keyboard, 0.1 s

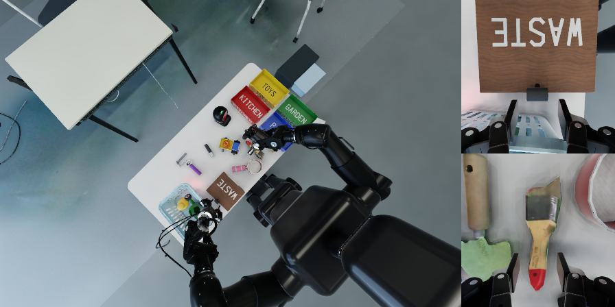R 150 996 137, 1 100 0, -66 0 -75, 46. L -85 885 -192, 18 97 18, 73 0 -69, 47. Camera 1047, 0 100 10, 100 0 0

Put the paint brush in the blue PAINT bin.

L> r1
